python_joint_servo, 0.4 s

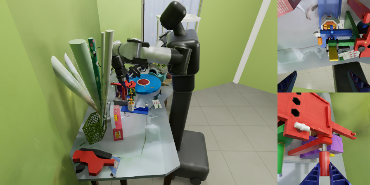R joints -40 -67 62 -121 -18 19 -103, 400 -56 176, 50 71 -50, 71 0 71, 16. L joints -104 54 -93 -82 121 87 42, 346 143 252, -27 0 -96, 0 -100 0, 81. Camera 58 1124 886, 17 -81 -57, -98 -20 0
right.servo_j([-0.696, -1.171, 1.089, -2.110, -0.307, 0.331, -1.797])
right.gripper.move(0.016)
left.servo_j([-1.821, 0.938, -1.621, -1.431, 2.103, 1.520, 0.727])
left.gripper.move(0.081)

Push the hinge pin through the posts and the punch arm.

right.servo_j([-0.696, -1.159, 1.089, -2.112, -0.304, 0.342, -1.797])
right.gripper.move(0.000)
left.gripper.move(0.082)
